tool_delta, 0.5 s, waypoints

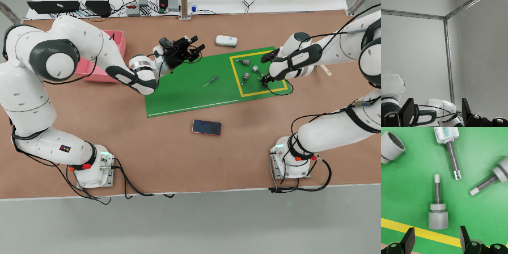R 469 958 592, 0 100 1, 88 -1 47, 60. L 46 653 600, 82 -54 17, -53 -84 -11, 64. Camera 1018, 1 95 31, 100 -1 0

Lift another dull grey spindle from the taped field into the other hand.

R502500536500500499499 L500500500500500500501
